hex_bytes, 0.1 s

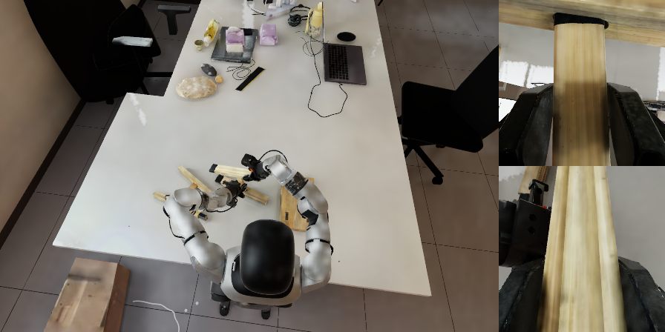R 15 891 501, -53 81 25, 44 0 90, 35. L -1 997 516, 45 62 65, -88 17 44, 26. Camera 1057, 2 86 52, 100 -3 0

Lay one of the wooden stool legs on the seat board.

8118097EF7F97F280DFFF800800800800800800FFF
